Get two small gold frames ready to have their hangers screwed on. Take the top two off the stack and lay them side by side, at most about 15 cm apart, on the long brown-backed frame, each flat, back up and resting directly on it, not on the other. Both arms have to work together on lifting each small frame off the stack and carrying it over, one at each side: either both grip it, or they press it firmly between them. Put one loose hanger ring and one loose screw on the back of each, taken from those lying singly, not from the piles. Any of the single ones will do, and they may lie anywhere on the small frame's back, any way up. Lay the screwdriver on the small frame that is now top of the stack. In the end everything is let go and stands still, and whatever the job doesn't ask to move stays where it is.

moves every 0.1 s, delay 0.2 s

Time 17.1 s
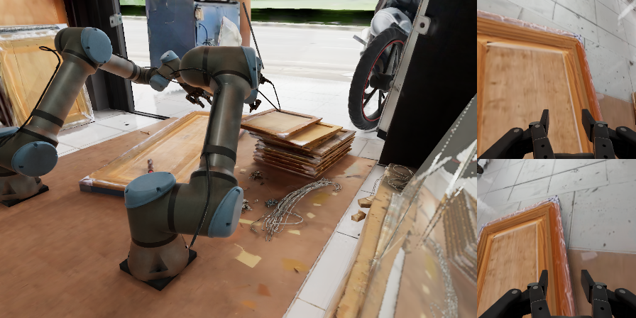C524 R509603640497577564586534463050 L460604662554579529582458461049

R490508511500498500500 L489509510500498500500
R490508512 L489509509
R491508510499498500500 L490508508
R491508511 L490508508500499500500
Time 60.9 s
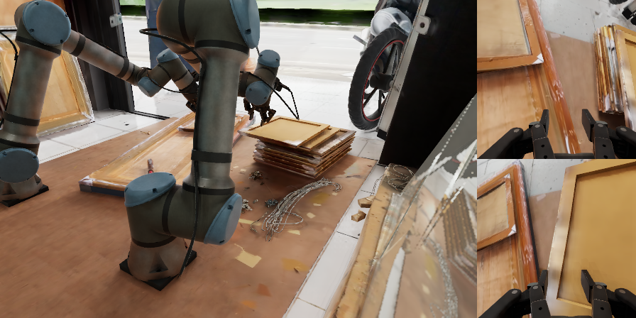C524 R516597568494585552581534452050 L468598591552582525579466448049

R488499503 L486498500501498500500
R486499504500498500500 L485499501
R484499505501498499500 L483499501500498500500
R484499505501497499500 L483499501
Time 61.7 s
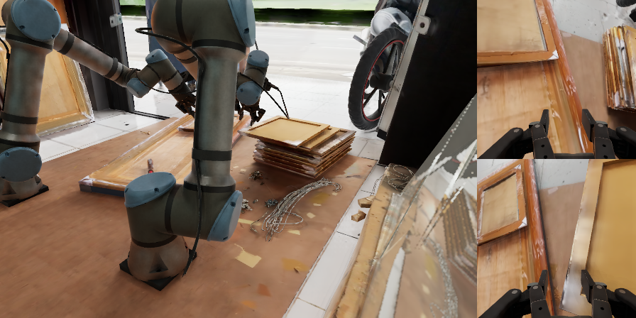C524 R506598571492585551583534456050 L457598591551582527581466452049

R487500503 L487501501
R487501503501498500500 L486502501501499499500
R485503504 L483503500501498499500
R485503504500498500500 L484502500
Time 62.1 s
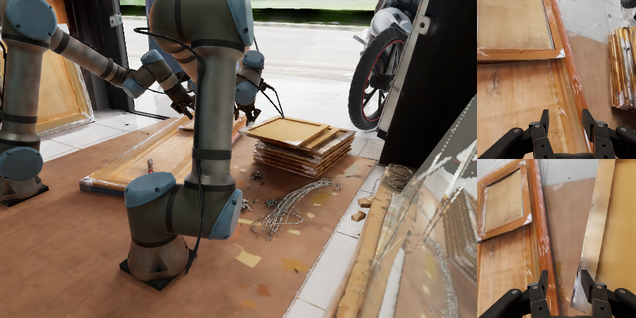C524 R501598572491586551584534458050 L452599592550582528582466453049

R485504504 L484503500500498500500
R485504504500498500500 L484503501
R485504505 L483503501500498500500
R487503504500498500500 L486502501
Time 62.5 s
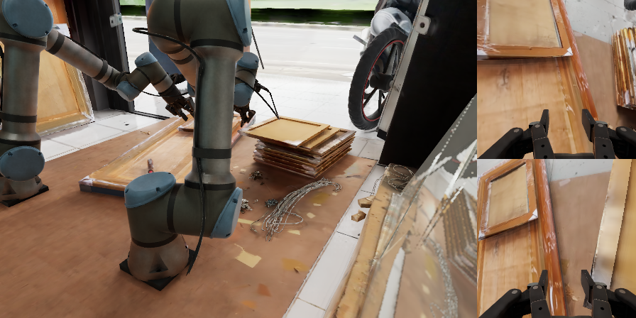C524 R495600574490586551585534459050 L446601592550582530583466455049

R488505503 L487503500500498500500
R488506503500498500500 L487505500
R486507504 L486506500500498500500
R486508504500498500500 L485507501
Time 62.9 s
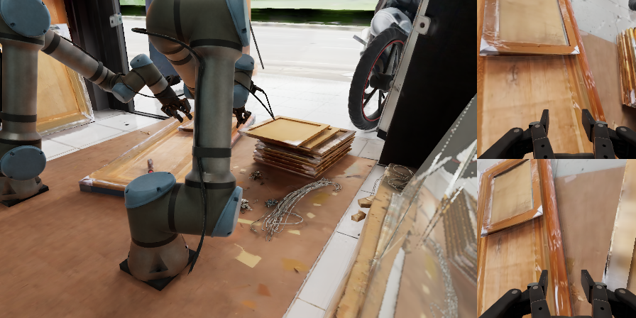C524 R491602575489586551586534461050 L441603592549582530584466457049

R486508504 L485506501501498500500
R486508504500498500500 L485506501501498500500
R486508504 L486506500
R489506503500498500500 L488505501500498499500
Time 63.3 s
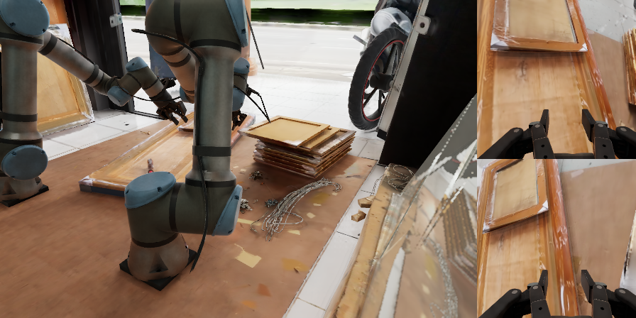C524 R486605576488586550586534463050 L436606593548582532585466459049

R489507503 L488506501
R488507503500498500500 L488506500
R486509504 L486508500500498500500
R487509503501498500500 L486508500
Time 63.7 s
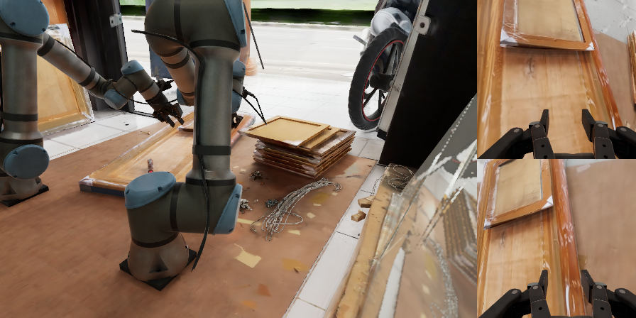C524 R482608578487586550587534465050 L431608593548582532585466460049

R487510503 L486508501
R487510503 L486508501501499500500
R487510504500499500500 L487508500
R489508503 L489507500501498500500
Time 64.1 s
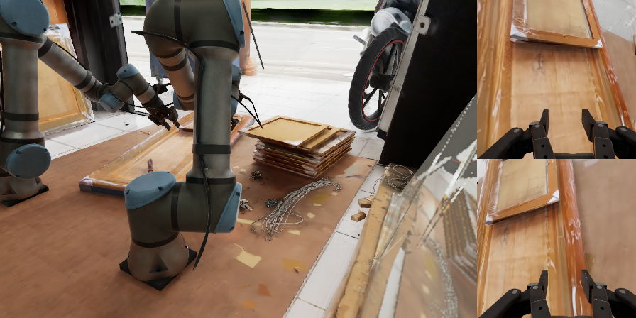C524 R478611579486585550588534466050 L427611593547582533586466462049

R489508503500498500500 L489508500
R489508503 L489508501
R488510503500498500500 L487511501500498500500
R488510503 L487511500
